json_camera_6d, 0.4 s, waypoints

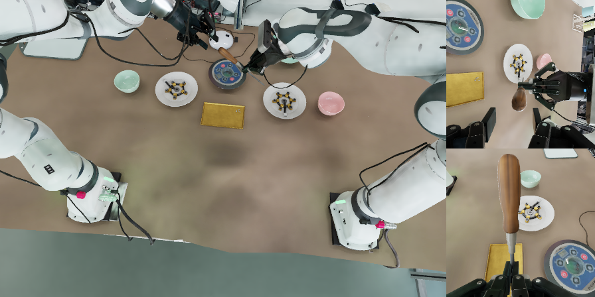R 86 -306 974, -70 23 68, 9 -91 40, 6. L -44 -367 868, 69 34 64, 72 -23 -66, 49. Camera 1044, 1 -40 -92
{"right": {"position": [0.086, -0.306, 0.974], "rotation": [-0.712, -0.341, -0.613, 0.091, -0.911, 0.402], "gripper": 0.006}, "left": {"position": [-0.044, -0.367, 0.868], "rotation": [0.074, -0.913, 0.400, 0.717, -0.230, -0.658], "gripper": 0.049}}

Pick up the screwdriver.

{"right": {"position": [0.077, -0.311, 0.979], "rotation": [-0.695, -0.340, -0.633, 0.075, -0.911, 0.406], "gripper": 0.000}, "left": {"position": [-0.044, -0.367, 0.868], "rotation": [0.075, -0.913, 0.400, 0.717, -0.229, -0.658], "gripper": 0.049}}
